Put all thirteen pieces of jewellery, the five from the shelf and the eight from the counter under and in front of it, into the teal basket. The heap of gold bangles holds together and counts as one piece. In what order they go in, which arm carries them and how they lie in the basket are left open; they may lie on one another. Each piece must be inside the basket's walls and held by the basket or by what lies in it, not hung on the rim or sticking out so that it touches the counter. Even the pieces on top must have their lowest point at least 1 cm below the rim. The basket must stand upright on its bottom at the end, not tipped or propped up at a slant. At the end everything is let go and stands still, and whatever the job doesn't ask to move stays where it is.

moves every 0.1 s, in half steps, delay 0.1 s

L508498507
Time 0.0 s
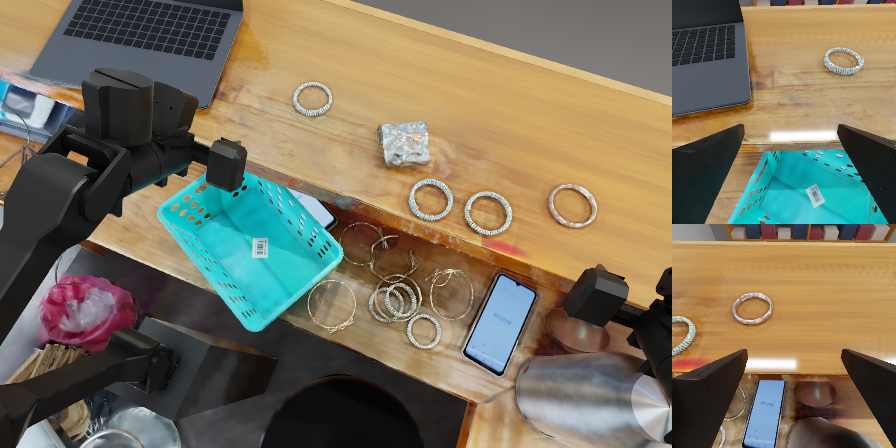C570 R598625279528564571593499464086 L457629335528566569592502461087

L531494527500506500500
L562490550499510498500
L591492569499514498500
L610502576499516498500
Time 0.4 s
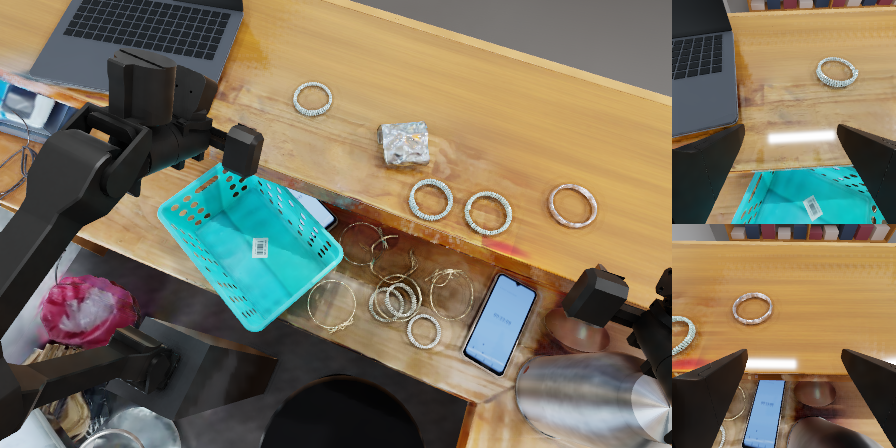C570 R598625279528564571593499464086 L465629342531567567590502457086

L618512574499516498500
L614520565499514498500
L597520549499512498500
L562516528500508500500
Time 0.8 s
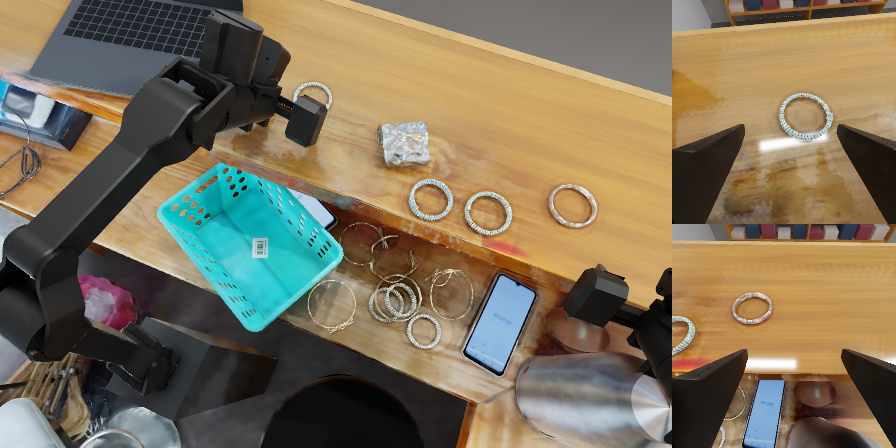C570 R598625279528564571593499464086 L488632356539567563585501447086

L526506512
L504500503
hold
hold
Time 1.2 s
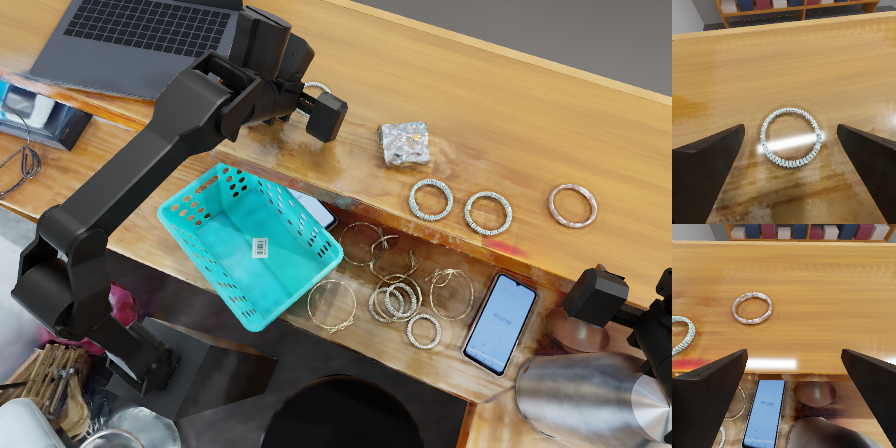C570 R598625279528564571593499464086 L494634358540567562584501445086

hold
L501506502
L504512503
L501512502
L501512502
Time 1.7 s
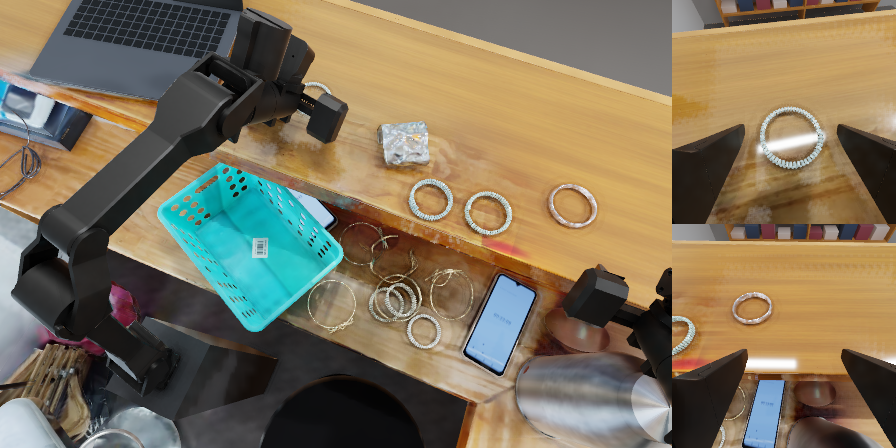C570 R598625279528564571593499464086 L494635359540567562584501445086

L502514504
L502514504
L501514502
L503512501
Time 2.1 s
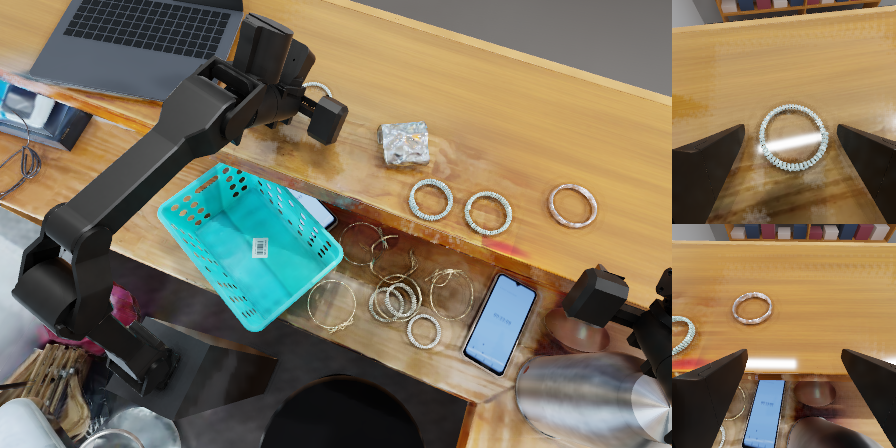C570 R598625279528564571593499464086 L494637359540567562584501445086

L502508499
L500504500500500500460
L500502500500500500460
L500502500500500500460
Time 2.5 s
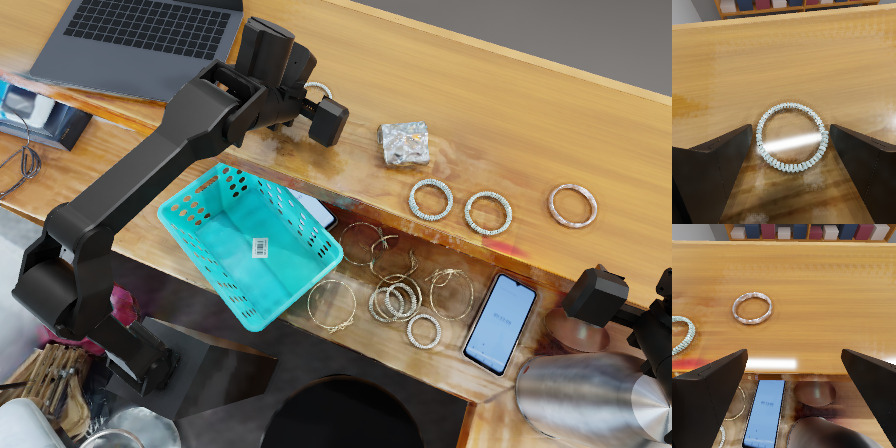C570 R598625279528564571593499464086 L494638359541567562584501445066

L500500500500500500460
L500500500500500500460
L500502500500500500460
L499492498
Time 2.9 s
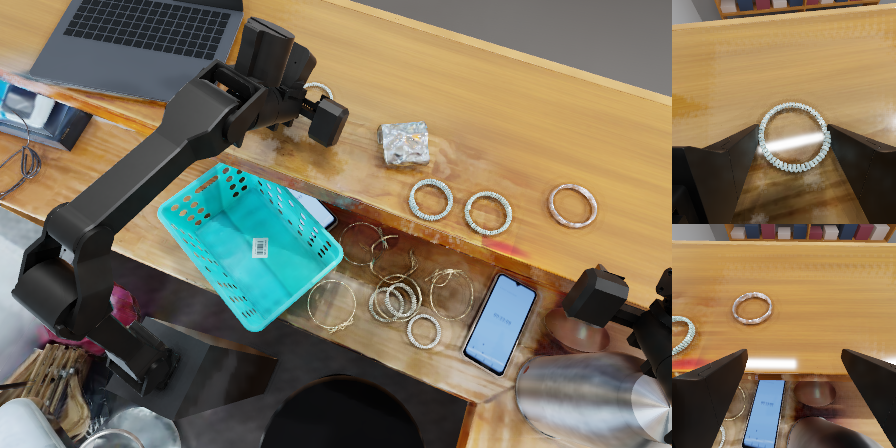C570 R598625279528564571593499464086 L494638359540567562584501445059

L497478495
L497468493
L498480496
L498492501
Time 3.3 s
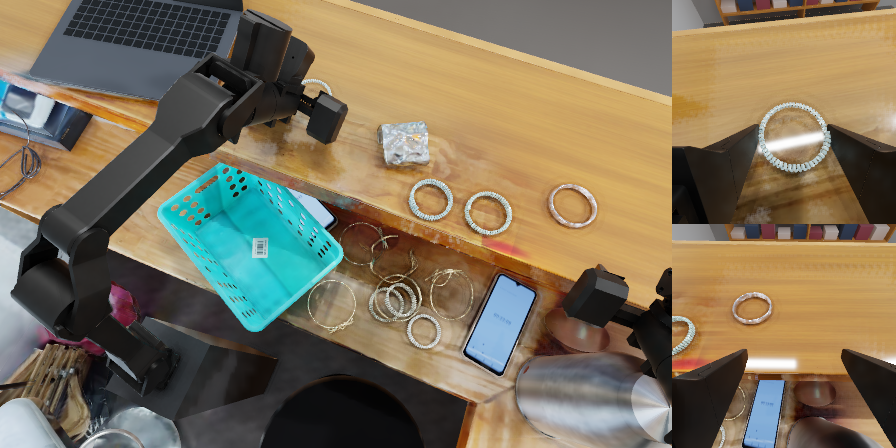C570 R598625279528564571593499464086 L494635358540567562584501445059

hold
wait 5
L499498494
L493492477
L485488454502502499490
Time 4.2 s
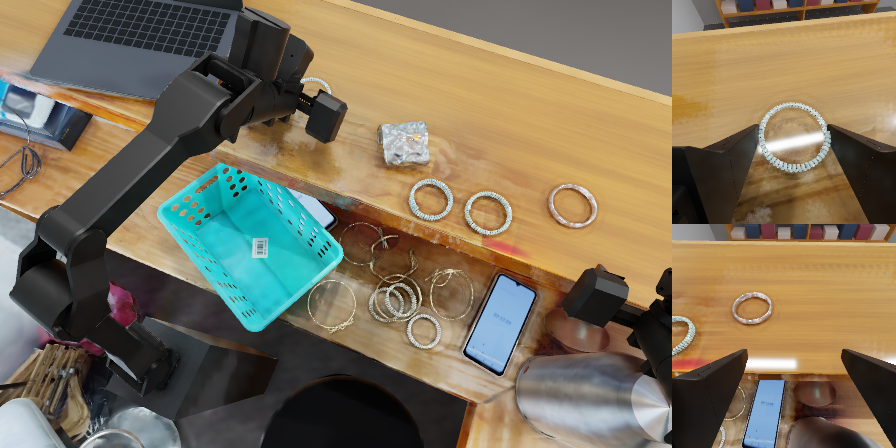C570 R598625279528564571593499464086 L493634357540567562584501445059

L478486431502506499490
L470488415503506501490
L464492402504508500490
L457502392504508500490
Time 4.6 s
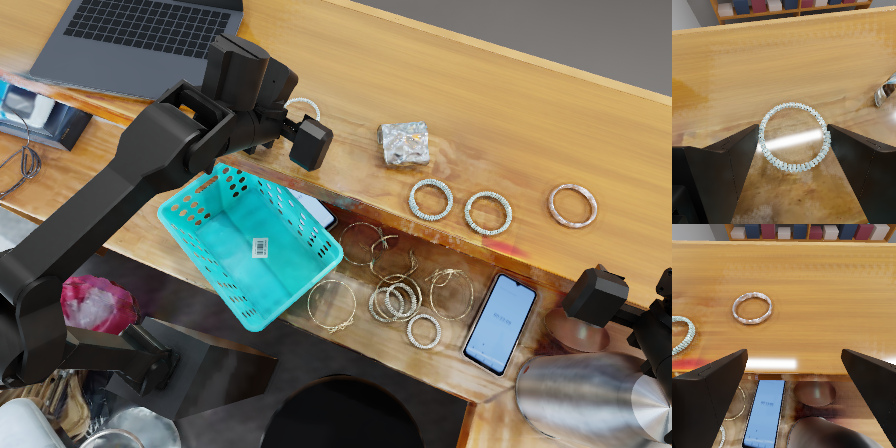C570 R598625279528564571593499464086 L488631343543566562582501442059

L451514388504508500490
L450524391504510500490
L449536398502508499490
L450544406502508499490
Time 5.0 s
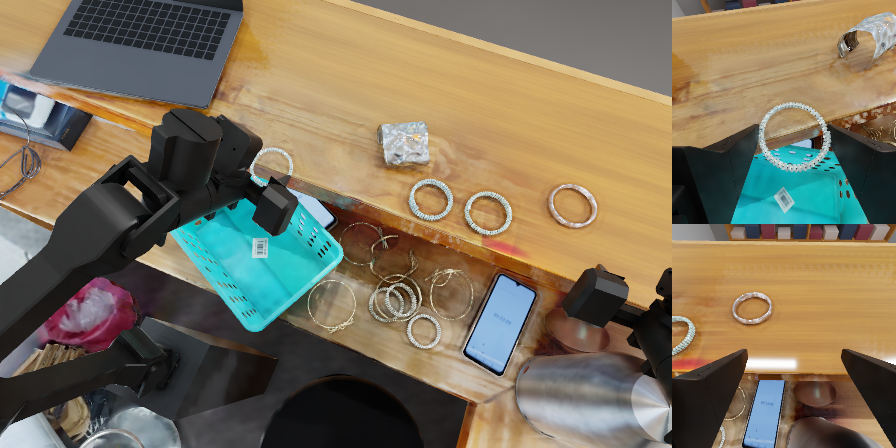C570 R598625279528564571593499464086 L478633321547564561578503438059

L456550417502508499490
L462550434504506500490
L470544448504506500490
L477538462
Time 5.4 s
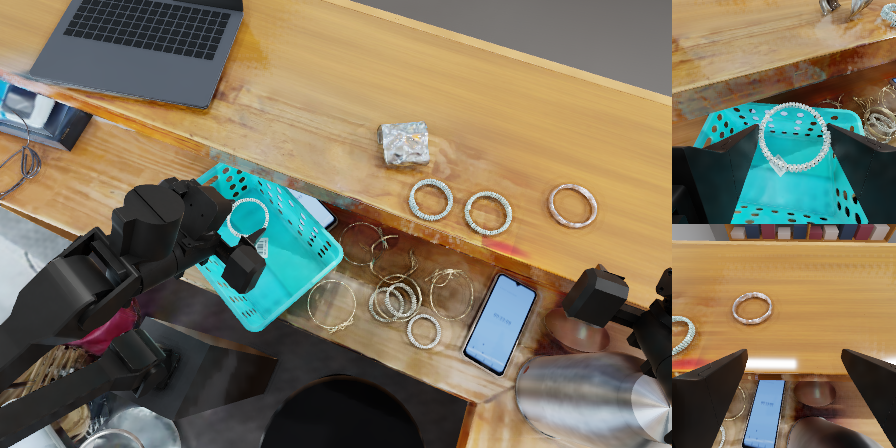C570 R598625279528564571593499464086 L469642305550562560575504434059

L487524477
L496510491
L497502499
hold
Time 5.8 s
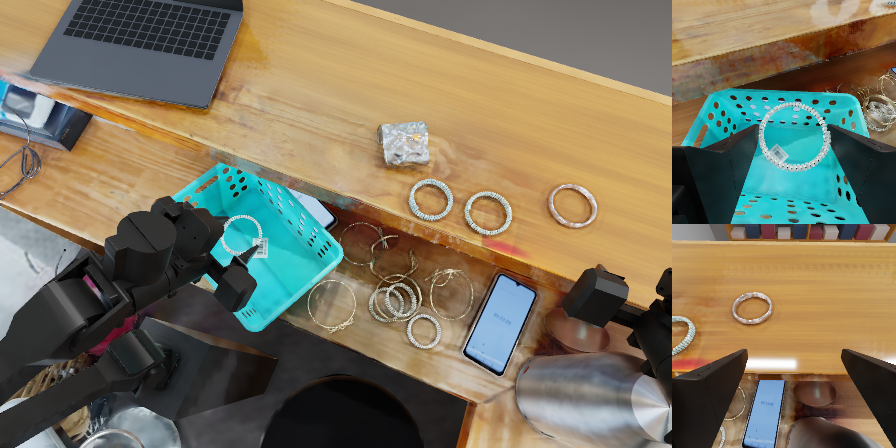C570 R598625279528564571593499464086 L467646301551562560574505433059

hold
hold
hold
L503506507498500501490
L508528530495492504490
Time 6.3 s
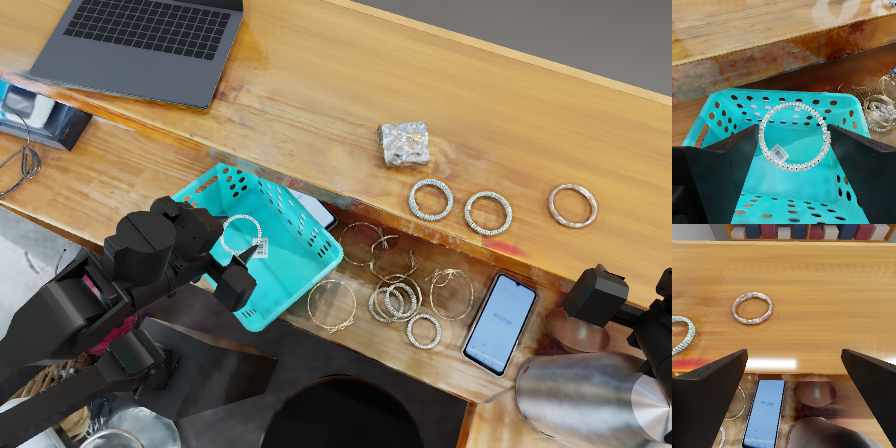C570 R598625279528564571593499464086 L467646302551562560574504433059

L511558555491484509490
L509590573486476513490
L501612580484472517490
L489626574484470517490
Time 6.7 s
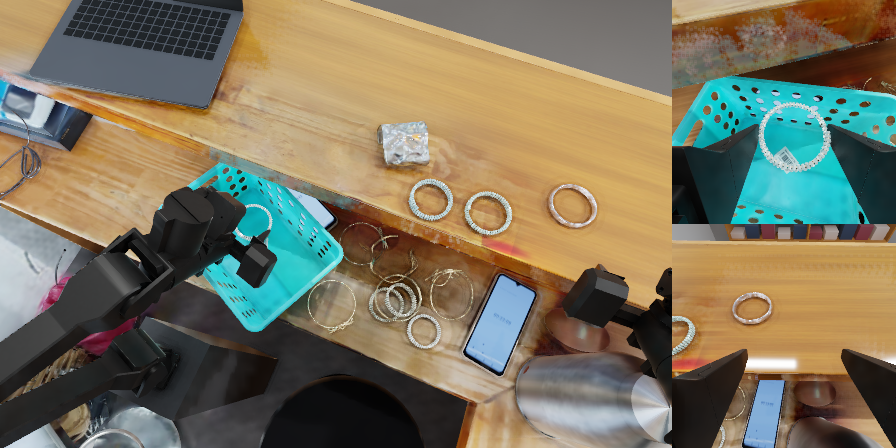C570 R598625279528564571593499464086 L469660313539569560581506442059

L479630561484472517490
L471620545485474516490
L470596530491480513490
L479558517495488507490
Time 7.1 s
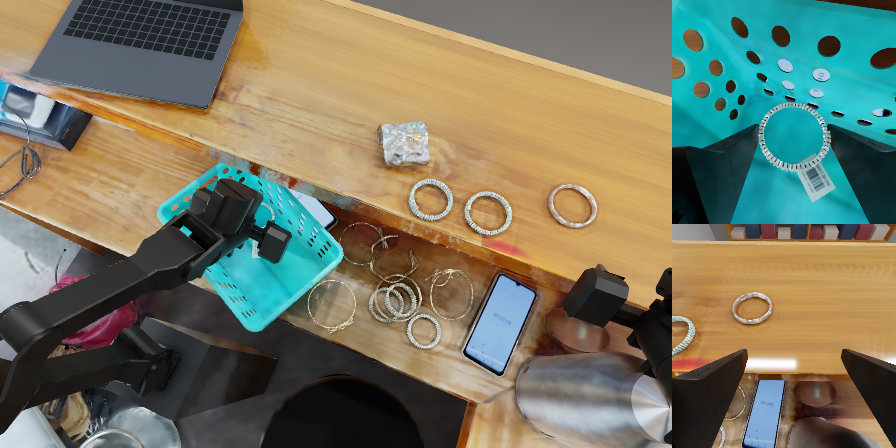C570 R598625279528564571593499464086 L464684324519579558590510457059

L492524506497496504490
L498504501
hold
hold
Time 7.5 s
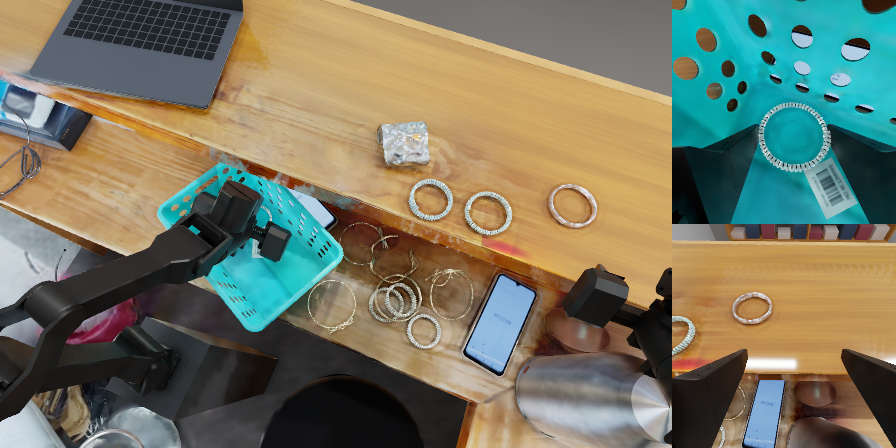C570 R598625279528564571593499464086 L463689325515580557591512460059

hold
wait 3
L500500500500498500528
L500498500500498500528
L500498500500500500526
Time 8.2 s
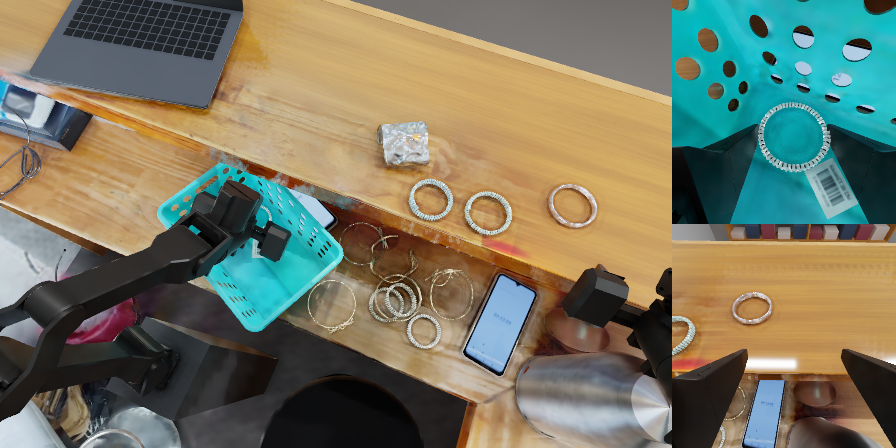C570 R598625279528564571593499464086 L462689325515580558591512460070

L500500500500500500506
hold
hold
hold
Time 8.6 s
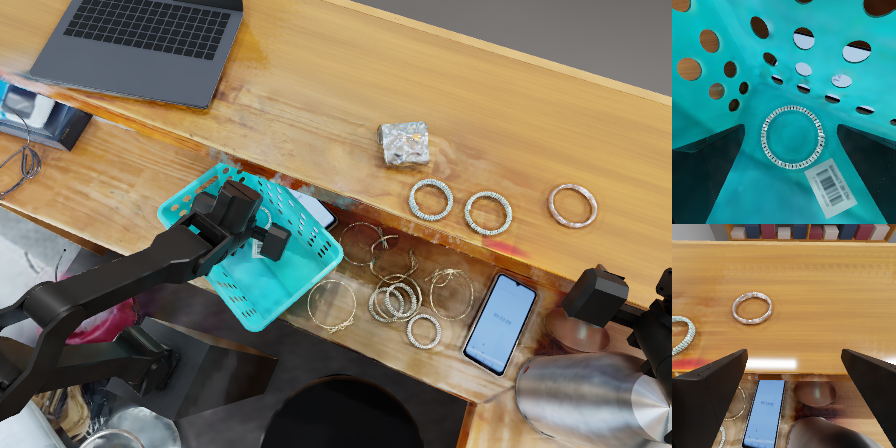C570 R598625279528564571593499464086 L462689325515580558591512460086

L511488495501504497500
L541458478502512490500
L573420454504520480500
L592392423502528472500
L587374396500534469500
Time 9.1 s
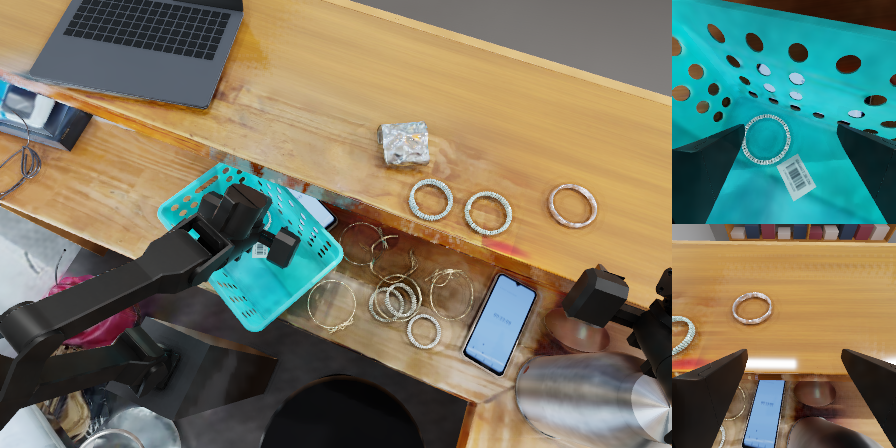C570 R598625279528564571593499464086 L472678319527577557587505452086

L568374378498536468500
L544386379497534470500
L521410397496528478500
L507446432498518486500
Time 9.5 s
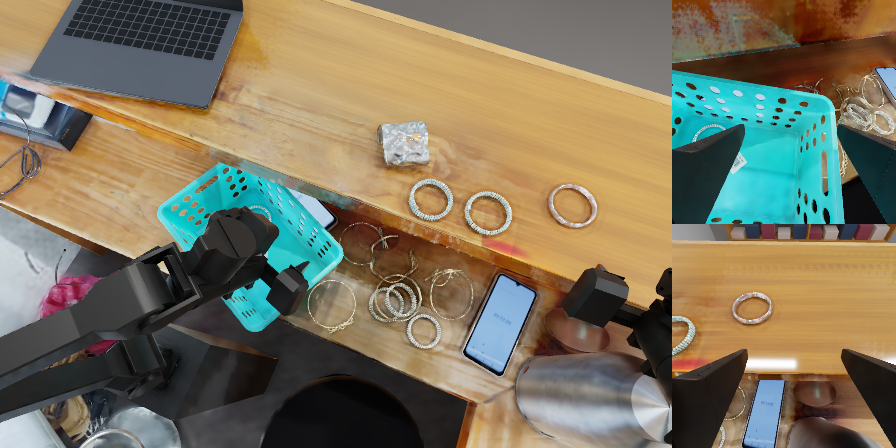C570 R598625279528564571593499464086 L485654296555569547573487433086

L500478473499506494500
L500494496
hold
hold
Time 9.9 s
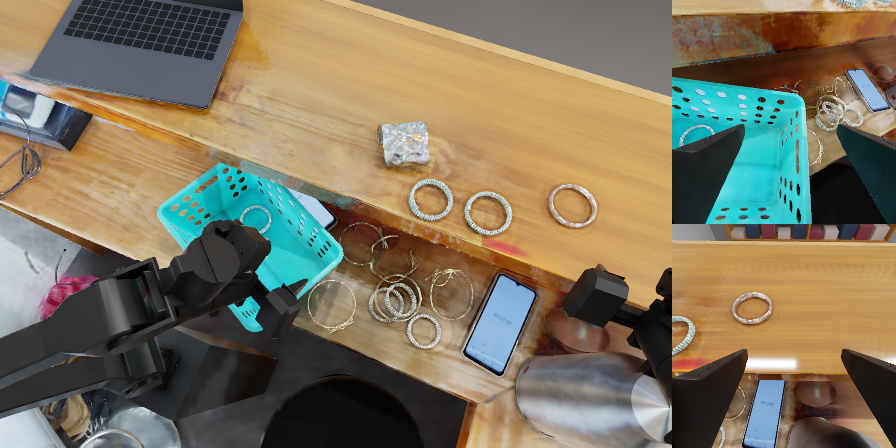C570 R598625279528564571593499464086 L485649290560567543569484429086

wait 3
L503498501
L514484506500502500500
L531468514503504501500
L548454521505506502500
L564448527506508504500
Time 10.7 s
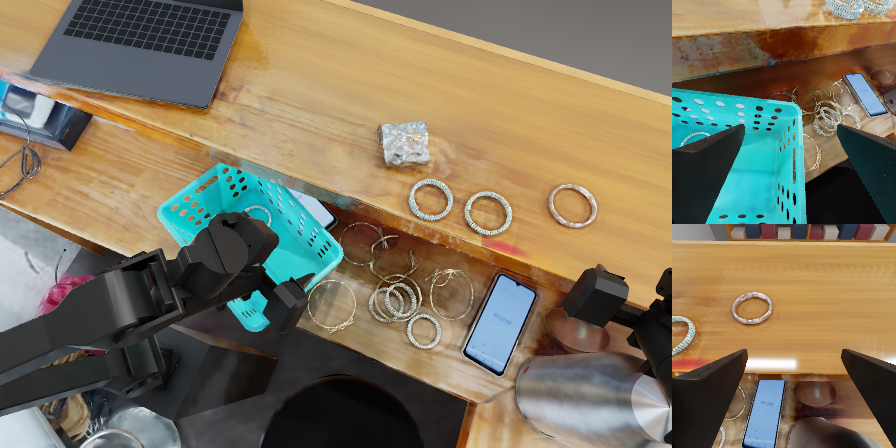C570 R598625279528564571593499464086 L489645292560567543568484429086

L577444532507510505500
L587446538507510505500
L595448541509510505500
L600458541509510505500
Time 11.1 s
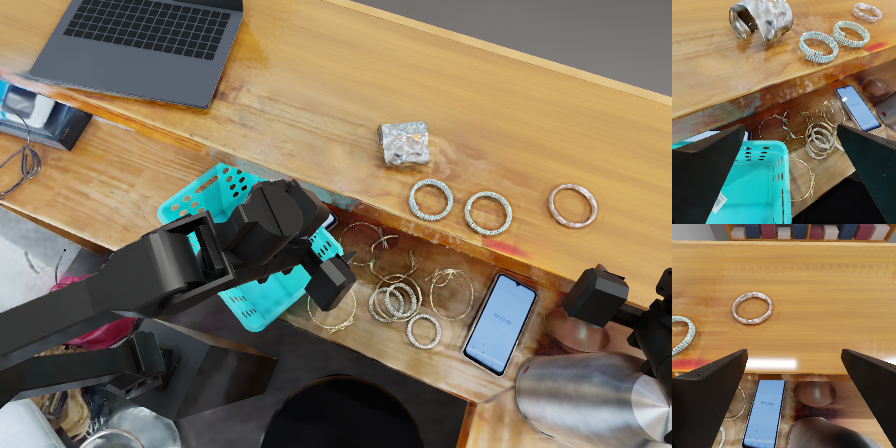C570 R598625279528564571593499464086 L506634299561567542564490424086

L600468541507510505500
L598478537507510505500
L593486535506510504500
L581496530506508504500
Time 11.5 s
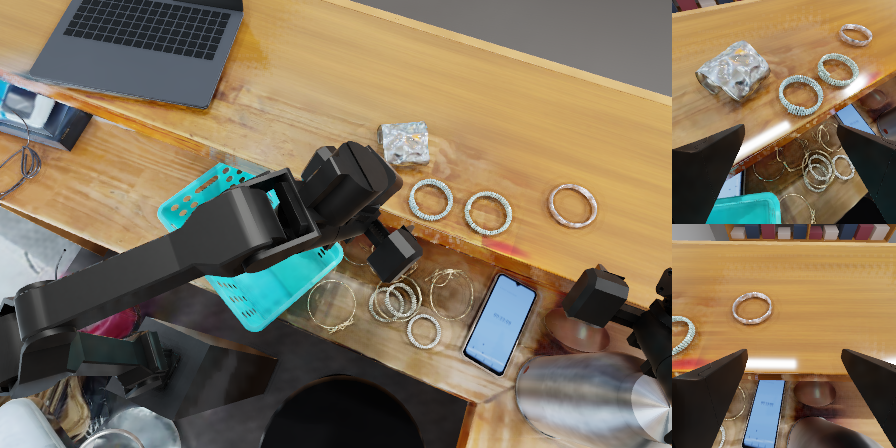C570 R598625279528564571593499464086 L526629307562567541558496419086

L565500524506506504500
L549504519505504502500
L530504512
L512502506
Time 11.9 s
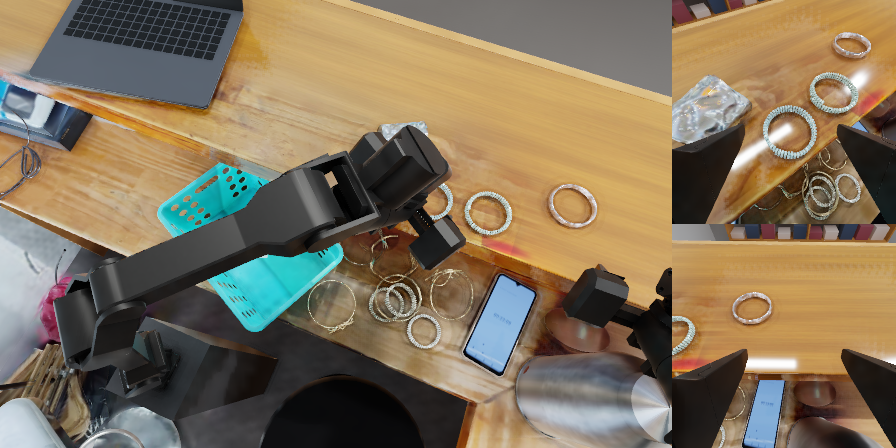C570 R598625279528564571593499464086 L538630311562567541555500416086

hold
hold
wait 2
L503508501
L504518505
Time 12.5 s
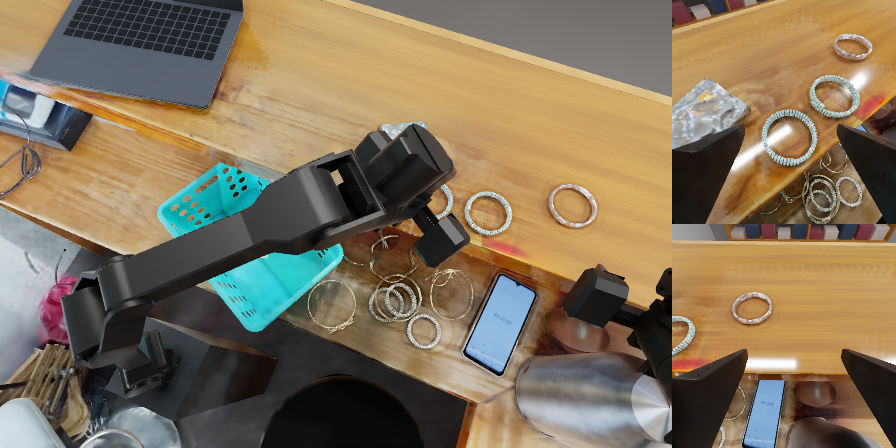C570 R598625279528564571593499464086 L539631312562567541555500416086

L504514505
L504514503
L504514503
L504516505
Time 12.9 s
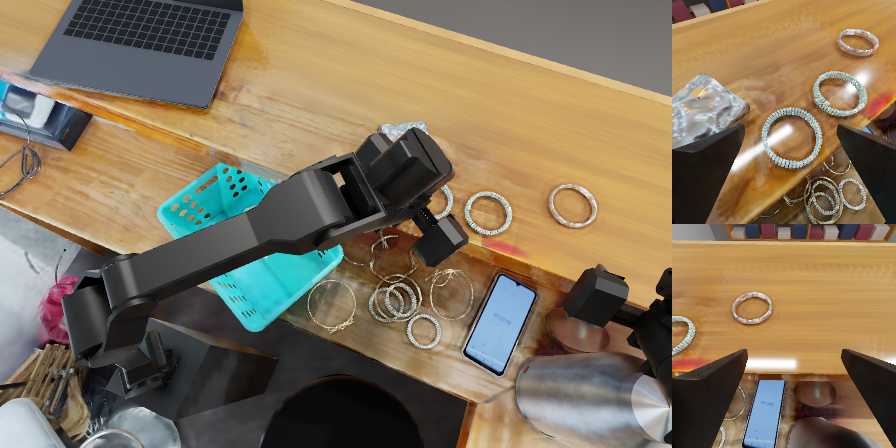C570 R598625279528564571593499464086 L539634313562567541555500417086

L504512505
L504516503
L504516503
L503512501
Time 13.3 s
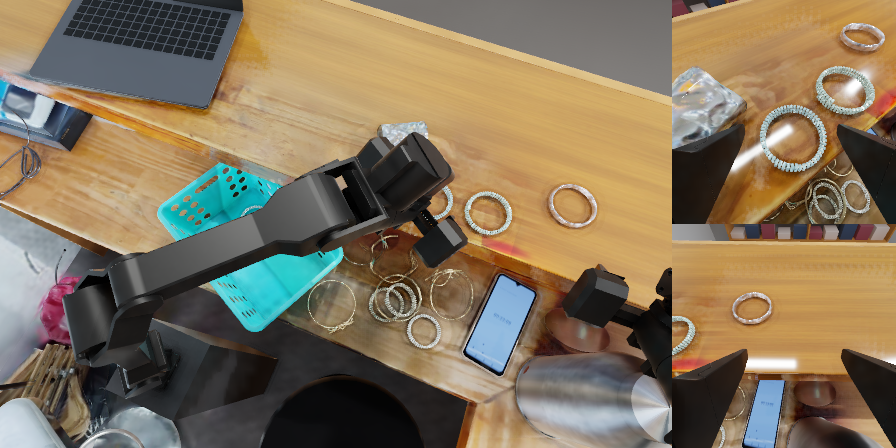C570 R598625279528564571593499464086 L540636313562567541555500417086

L503508501
L501510502
L501506502
L502502499500500500460
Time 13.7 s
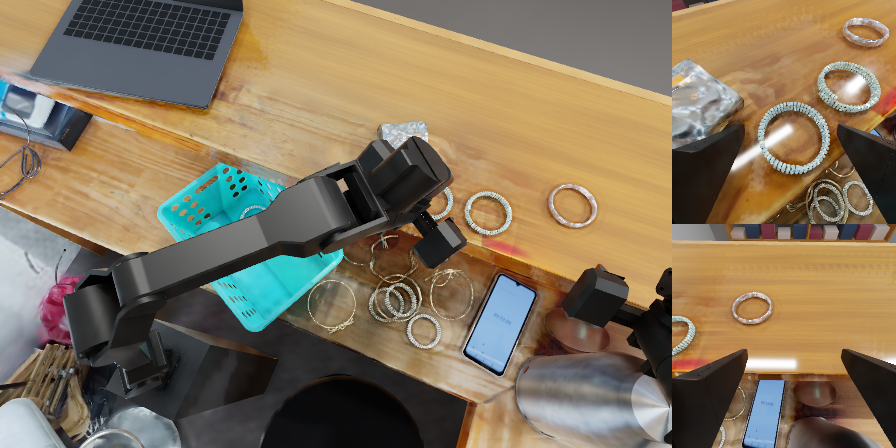C570 R598625279528564571593499464086 L540638313562567541555500417086

L500502500500500500460
L501500502500500500460
L502500499500502500460
L500500500500500500460
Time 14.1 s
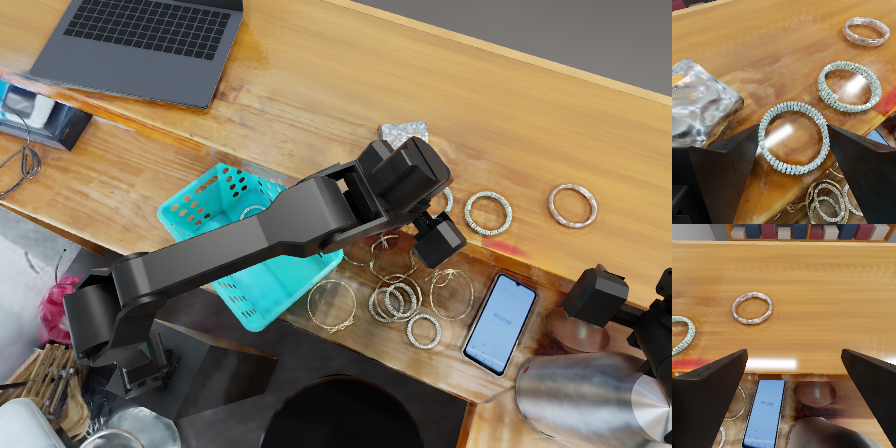C570 R598625279528564571593499464086 L540638313562567541555500417057

L502500499500500500460
L497490499
L495476498
L494472496
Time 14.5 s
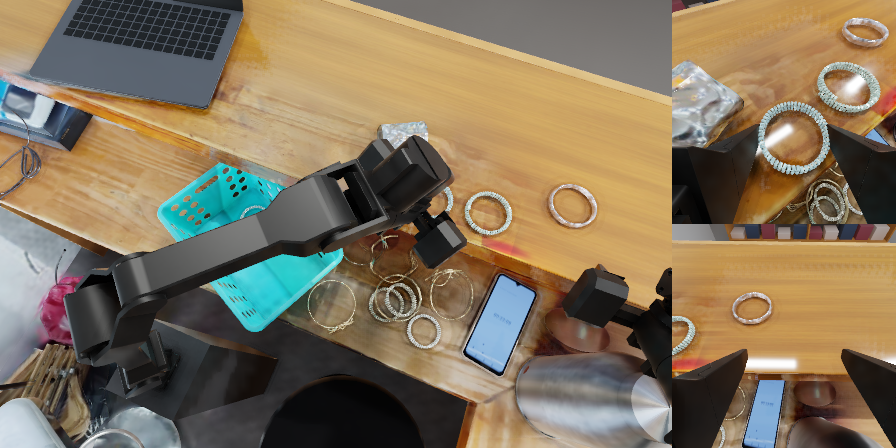C570 R598625279528564571593499464086 L540637313562567541555501416057

L496480497
L499494498
hold
hold
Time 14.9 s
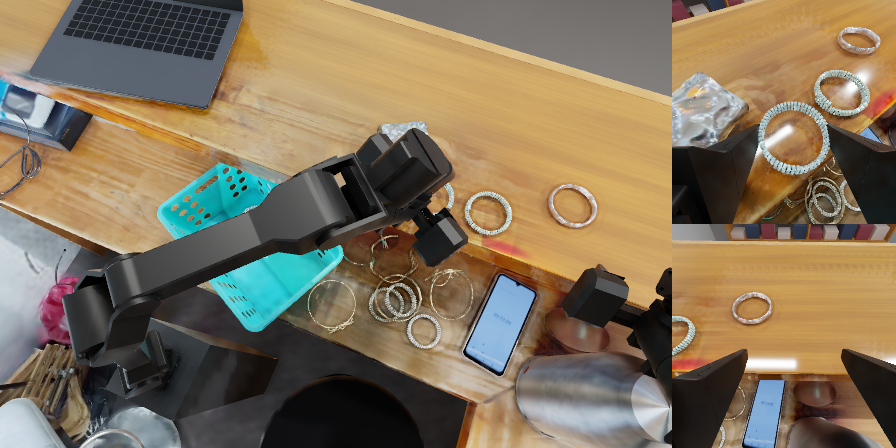C570 R598625279528564571593499464086 L540634313562567541555501416057

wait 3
L492496497
L466494494496502502490
L435488485494504501490
L405484477491506500490
L383486465489510501490
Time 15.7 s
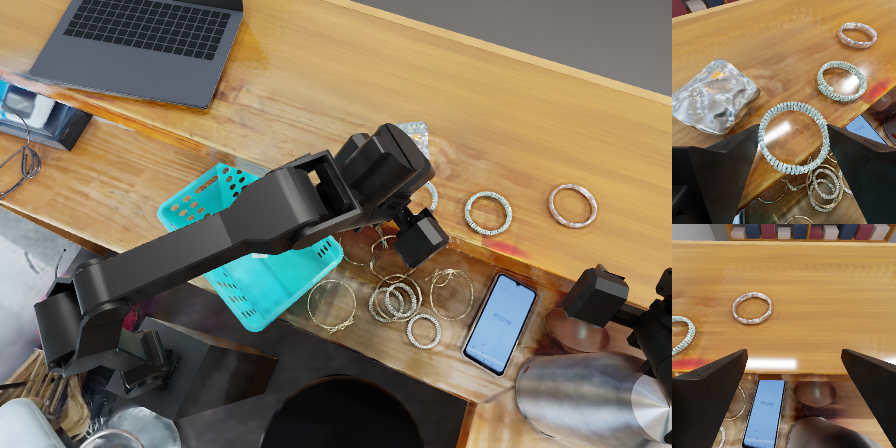C570 R598625279528564571593499464086 L531632311563568538554498416057

L368496452485510501490
L364506439484510499490
L371516431486510498490
L383526428488510497490
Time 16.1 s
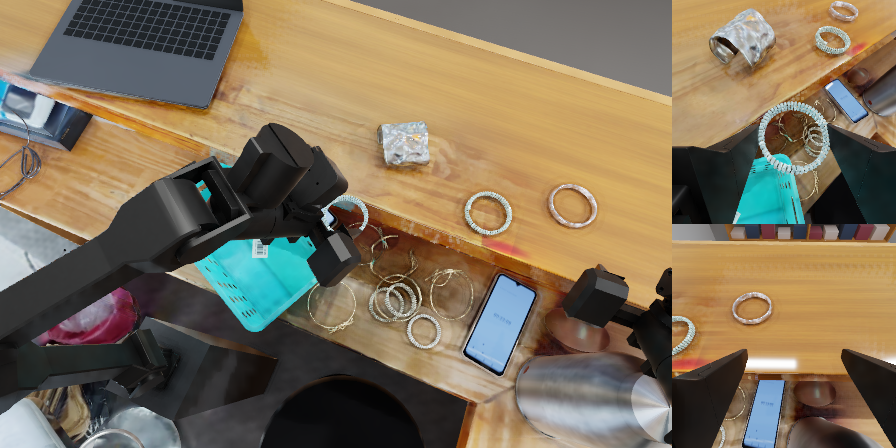C570 R598625279528564571593499464086 L504630301565571527548489413057

L397530430487508495490
L419532437488506494490
L441530451492506497490
L468520471495504498490
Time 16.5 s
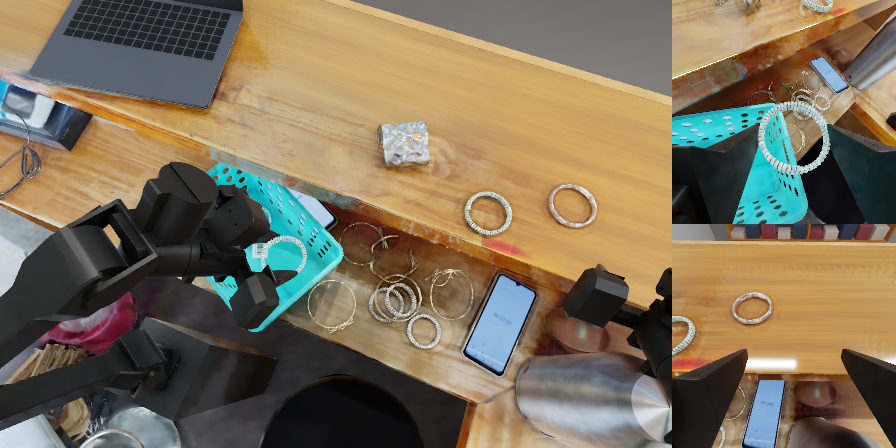C570 R598625279528564571593499464086 L485636288569570518543480412057

L488506488
L498502496
hold
hold
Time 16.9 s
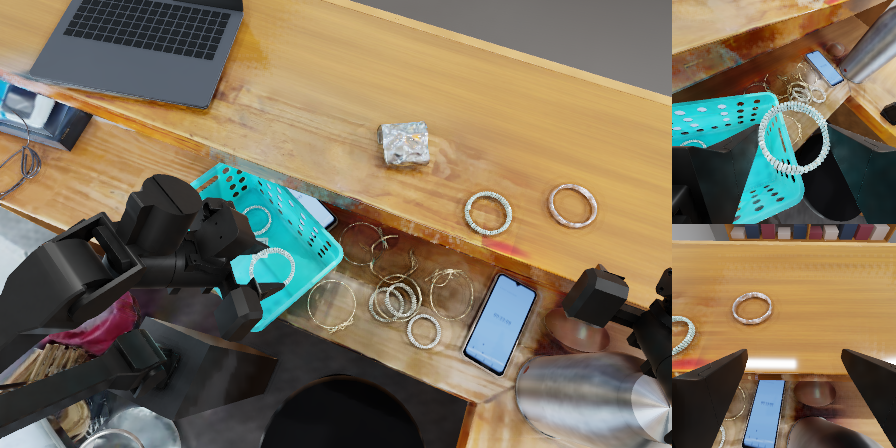C570 R598625279528564571593499464086 L482637285569570516542479412057

hold
L503512512502500504490
L514548533504504509490
L521594561506510517490
L518638578506514526490
L504664578507518528490
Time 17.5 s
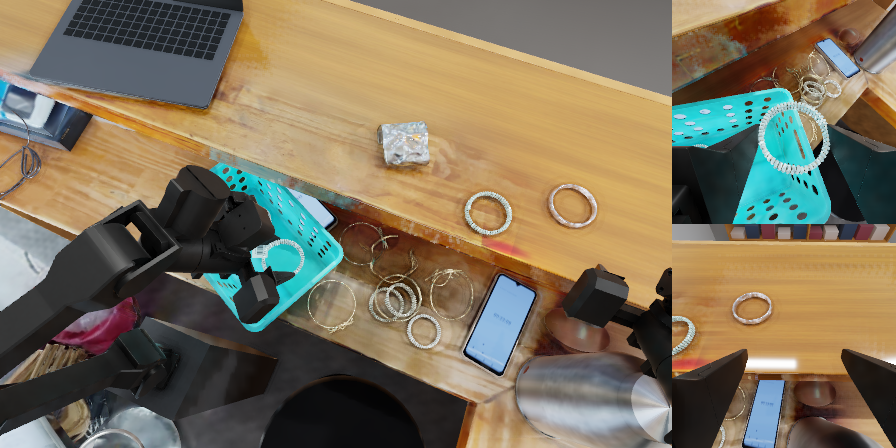C570 R598625279528564571593499464086 L485650294564575515540484410057

L485672565504520527490
L472662543502520523490
L469628524500516518490
L478582509499510512490
